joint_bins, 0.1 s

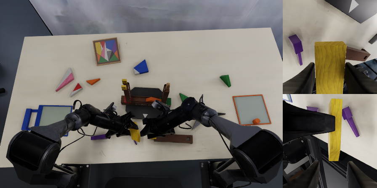R joints 33 95 -41 67 55 -15, 149 -11 122, -26 71 -65, -13 -70 -71, 33. L joints -20 97 -33 -73 48 14, 179 49 75, -11 -68 -72, 42 -69 58, 36. Camera 7 6 907, 37 0 -93, -3 -100 -1

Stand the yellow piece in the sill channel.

128 128 128 128 128 128 88 128 128 128 128 128 128 0
